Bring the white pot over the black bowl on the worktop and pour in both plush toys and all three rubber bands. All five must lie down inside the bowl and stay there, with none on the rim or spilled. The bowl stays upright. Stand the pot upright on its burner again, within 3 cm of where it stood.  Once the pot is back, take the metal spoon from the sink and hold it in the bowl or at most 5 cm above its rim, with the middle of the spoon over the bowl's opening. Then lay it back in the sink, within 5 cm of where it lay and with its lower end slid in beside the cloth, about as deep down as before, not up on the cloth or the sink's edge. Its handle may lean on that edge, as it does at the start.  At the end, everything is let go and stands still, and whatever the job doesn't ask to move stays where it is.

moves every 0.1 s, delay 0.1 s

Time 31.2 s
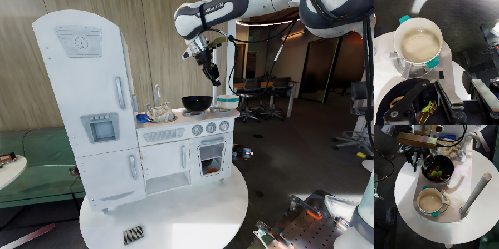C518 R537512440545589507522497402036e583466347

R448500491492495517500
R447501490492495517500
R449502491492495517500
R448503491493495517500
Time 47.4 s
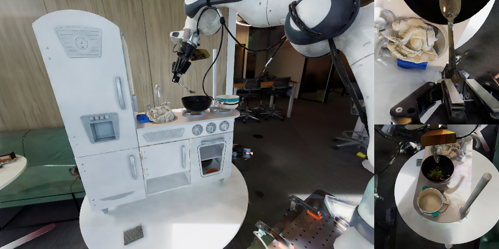C518 R486506431463589474555499416019e585474360

R463504477499503497490
R472504486500503498490
R471507486501503498490
R469509486501503498490
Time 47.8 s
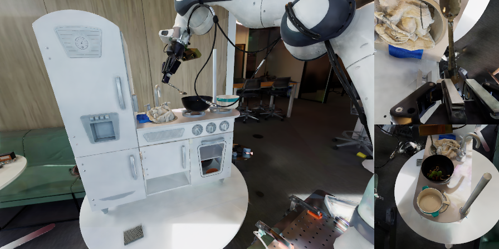C518 R476506422464589472555496417019e580475358

R464511482502503498490
R471510487502503498490
R474519489502503498490
R477528491502504498490
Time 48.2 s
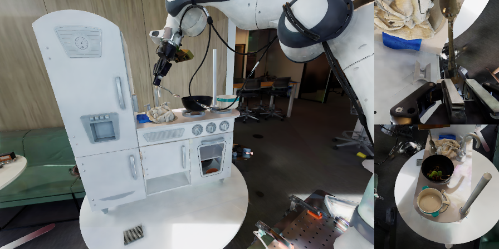C518 R467508416464589472555496417019e577476357

R477538490501504498490
R480547490501503497490
R484551490501503497490
R488549492502503497490
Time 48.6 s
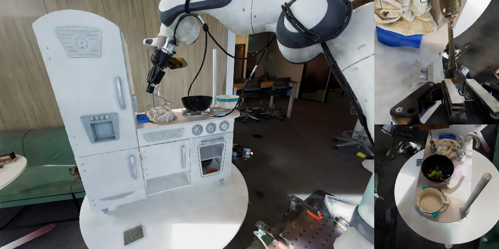C518 R459519413463588472555496416019e575477357

R489549493502502497490
R489546494502502497490
R491537496503501498490
R491533498503501498490
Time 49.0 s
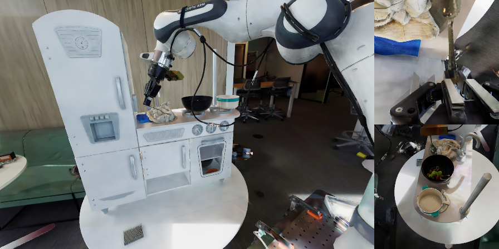C518 R455530411463588472553495416019e574477357

R493530500503501498490
R495523501503500498490
R497522502503500498490
R498520503503499498490
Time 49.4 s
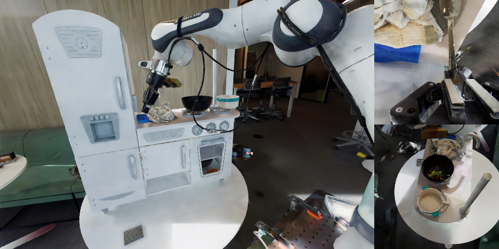C518 R453537411463589472553495415019e573479357

R498519503503499498490
R499518503503498499490
R500517504503497499490
R501516504503497499490
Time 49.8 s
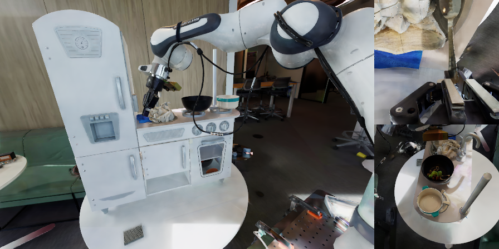C518 R452541411464589472553495415019e572480358

R502513504503497499490
R503513504503497499490
R504513505503496499490
R503511504503496499490
